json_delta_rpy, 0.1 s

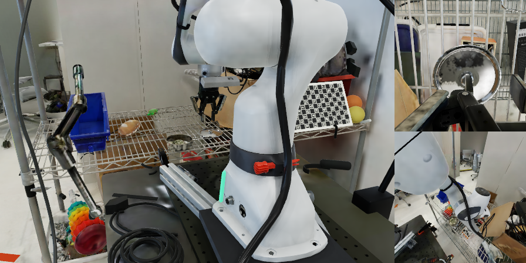R 597 -74 73, -1 3 -100, -9 100 3, 42. Camera -478 254 467, 90 -24 -37, -26 -97 -1

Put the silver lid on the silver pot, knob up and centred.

{"arm": {"position": {"x": 1.9, "y": -1.4, "z": -1.9}, "rotation": {"roll": -0.2, "pitch": -0.2, "yaw": 0.0}}}
